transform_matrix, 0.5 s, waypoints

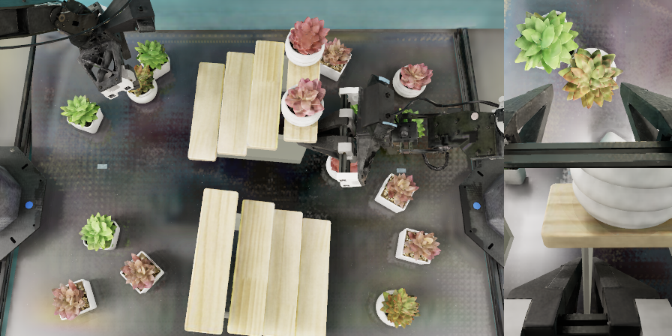R 97 -77 125, 7 92 -38, 100 -7 1, 7. L 238 226 90, 12 -31 -94, -94 -34 -1, 60. Camera -166 21 811, 29 -2 -96, 1 -100 2
right matrix: 0.022 0.998 0.067 0.097 0.384 -0.070 0.921 -0.077 0.923 0.006 -0.385 0.125; gripper: 0.007
left matrix: 0.313 -0.942 0.121 0.238 -0.890 -0.335 -0.310 0.226 0.333 -0.011 -0.943 0.090; gripper: 0.060

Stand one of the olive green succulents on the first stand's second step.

right gripper: 0.000
left matrix: 0.318 -0.942 0.108 0.236 -0.893 -0.336 -0.301 0.221 0.320 -0.001 -0.948 0.062; gripper: 0.061
